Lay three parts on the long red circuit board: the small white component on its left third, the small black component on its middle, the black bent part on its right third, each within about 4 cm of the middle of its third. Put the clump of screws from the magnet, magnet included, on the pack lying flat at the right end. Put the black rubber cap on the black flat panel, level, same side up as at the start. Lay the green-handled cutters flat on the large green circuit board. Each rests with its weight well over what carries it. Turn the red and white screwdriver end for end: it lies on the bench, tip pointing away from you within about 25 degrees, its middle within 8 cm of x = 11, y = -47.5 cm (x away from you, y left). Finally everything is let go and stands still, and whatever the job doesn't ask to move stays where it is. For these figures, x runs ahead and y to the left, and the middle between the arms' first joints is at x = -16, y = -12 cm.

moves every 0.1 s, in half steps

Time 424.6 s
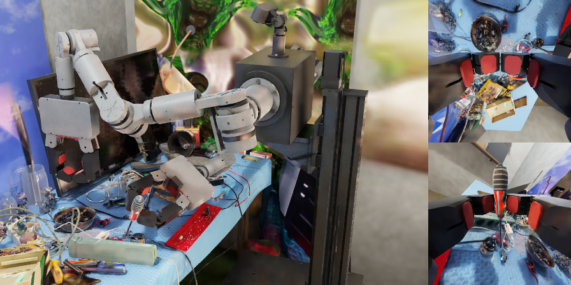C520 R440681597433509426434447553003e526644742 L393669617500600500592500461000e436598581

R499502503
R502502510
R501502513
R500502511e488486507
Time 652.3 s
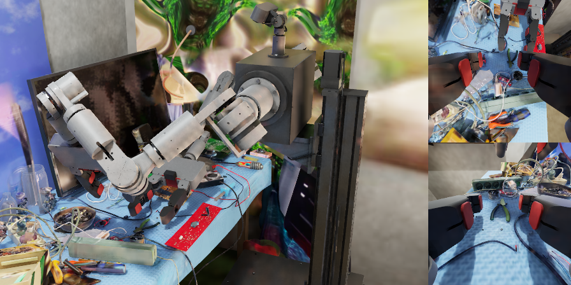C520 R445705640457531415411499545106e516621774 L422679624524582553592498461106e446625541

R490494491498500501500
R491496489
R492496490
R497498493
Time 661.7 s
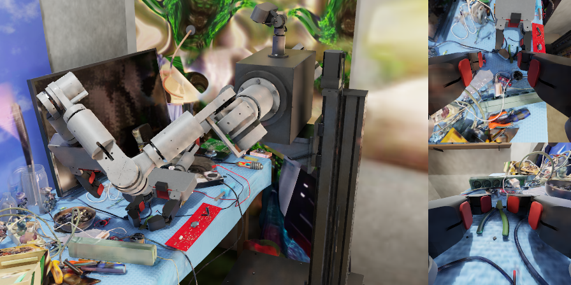C520 R440712632463525411408501539011e518631753 L422679624524582553592498461106e446625541

R501504502
R499506503
R500506504
R501504502
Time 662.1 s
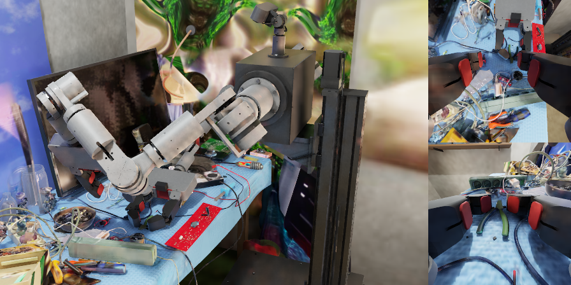C520 R440712632463525411408501539011e518631753 L422679624524582553592498461106e446625541

R499504503
R501502502
R501498502
R500498504
R499496503
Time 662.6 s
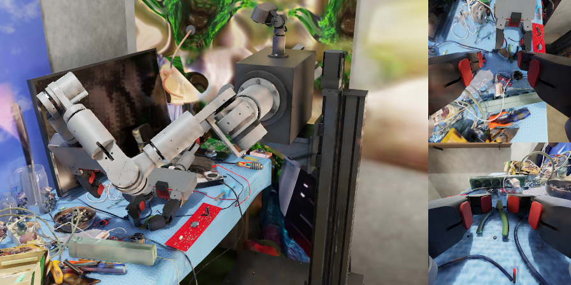C520 R440711633463526411408500539011e517630755 L422679624524582553592498461106e446625541

R499492503
R499490503
R499488503
R498486501
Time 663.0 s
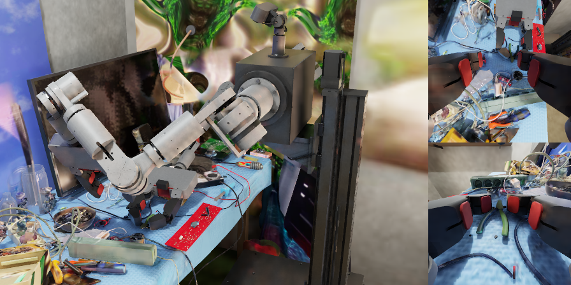C520 R441711633463527411408499538011e517628757 L422679624524582553592498461106e446625541

R498492501
hold
hold
hold
R503492503502502499497
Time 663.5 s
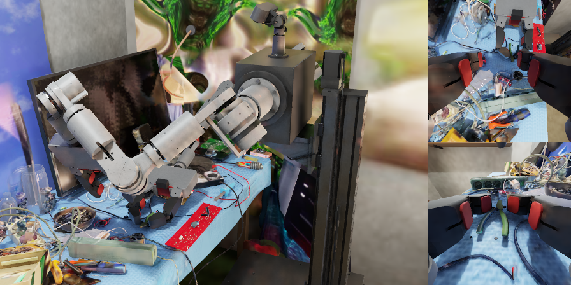C520 R441710633463527411408499539011e516627758 L422679624524582553592498461106e446625541

R506486504502506499497
R504484509502508499497
R504484509499508498497
R503480512502510499497
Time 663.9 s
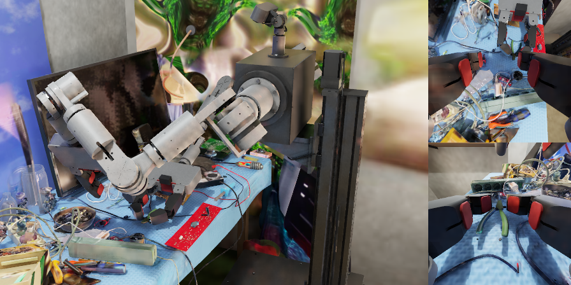C520 R442706634458528414410499543010e516624766 L422679624524582553592498461106e446625541

R509476511502512499497
R506480510501510497497
R501490508
R497498503
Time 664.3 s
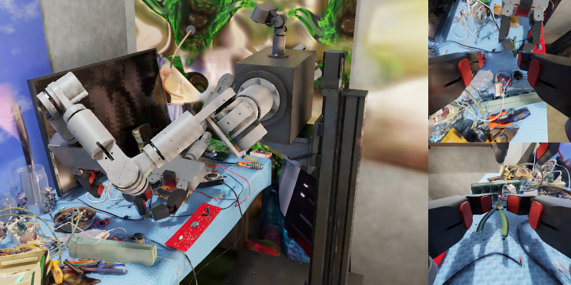C520 R444703635454529416412500548010e517624773 L422679624524582553592498461106e446625541

R498500501
hold
hold
hold
R506490504500504500497
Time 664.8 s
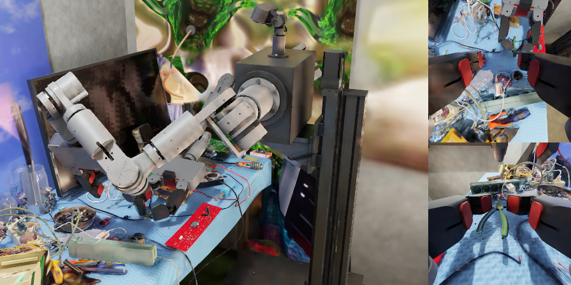C520 R443703636454530416412500548010e517623773 L422679624524582553592498461106e446625541

R511482511500508500497
R508486510500508500497
R505486513502510499497
R506480515501510497497e511502526
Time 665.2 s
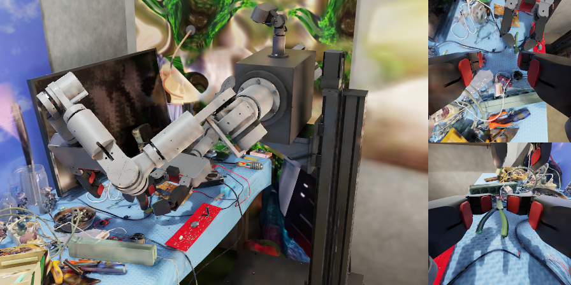C520 R445699638449530419415498553010e520628781 L422679624524582553592498461106e446625541

R505480517500512496497e500486517
R503482518502512499497
R501488513499508498497
R495490515501508497497
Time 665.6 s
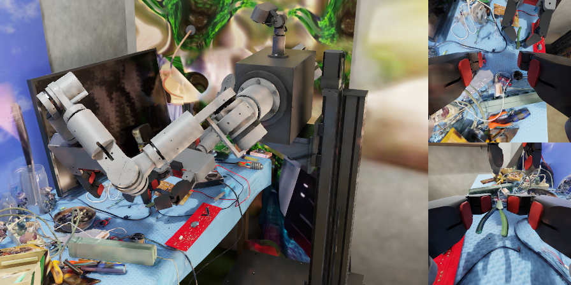C520 R446695641444531423419500559010e521625784 L422679624524582553592498461106e446625541

R492484516503510497497e488466496
R489484522503514497497
R488480522503514497497
R491482521503512497497
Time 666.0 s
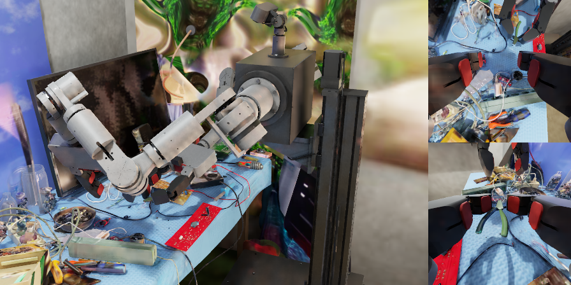C520 R444692645438534429424500566010e518619783 L422679624524582553592498461106e446625541

R491486515504510498497
R489492515503510497497
R486488519503510497497
R482486520504510498497
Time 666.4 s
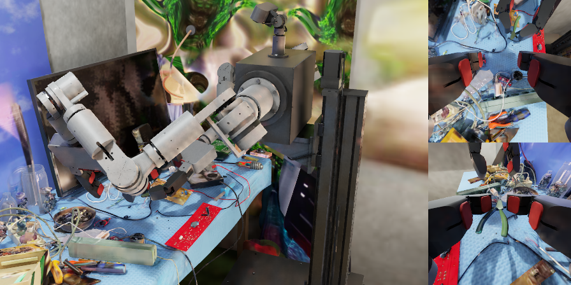C520 R442689649433537435430500572010e516613781 L422679624524582553592498461106e446625541

R482486520504512498497
R485488521501512497497
R486488519501510497497
R485488521503510497497
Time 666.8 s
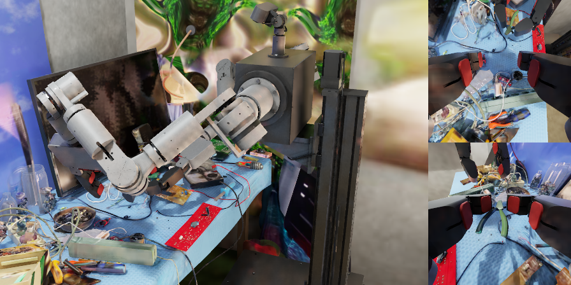C520 R439686653429539441436500576010e515610779 L422679624524582553592498461106e446625541

R488488522501510497497
R488488522502508499497
R488486522502508499497
R488486522501508497497
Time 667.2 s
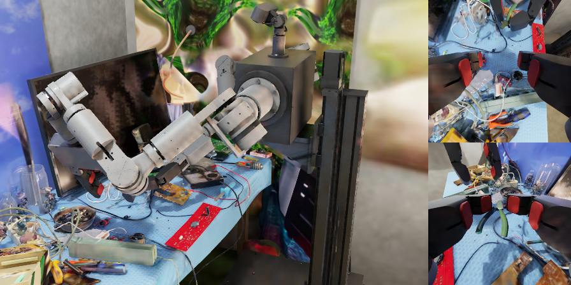C520 R436683658426541446441500581010e514605778 L422679624524582553592498461106e446625541

R489486522501508497497
R488486522502510499497
R492490516500506500497
R493492516499506498497
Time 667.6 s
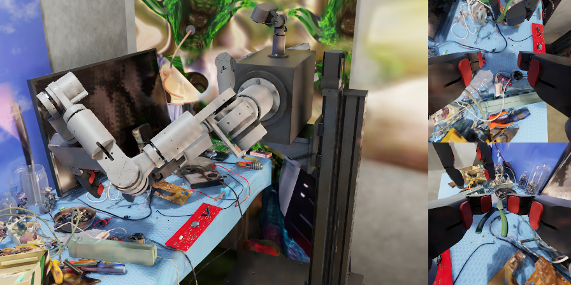C520 R434681661424542451446500584010e514602778 L422679624524582553592498461106e446625541

R493490520501508497497
R490486523502508499497
R490486523502508499497
R489486522501508497497
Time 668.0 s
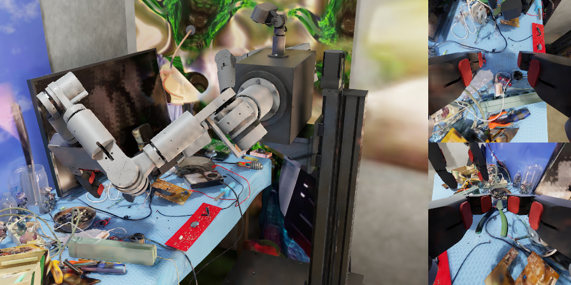C520 R432678667421543456451500587010e514599777 L422679624524582553592498461106e446625541

R489488522501510497497
R488486524500510500497
R494490517
R494492517501506497497
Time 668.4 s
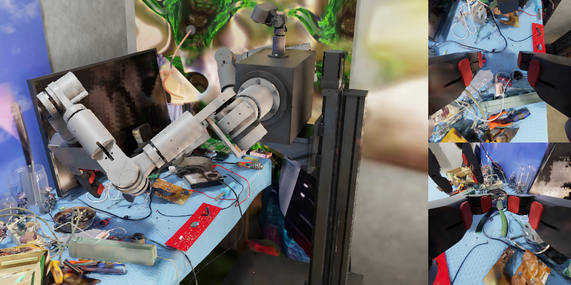C520 R430676670419544460456500590010e513596777 L422679624524582553592498461106e446625541

R492490523501508497497e499476492
R489488526502510499497
R490486523502508499497
R490488523501508497497
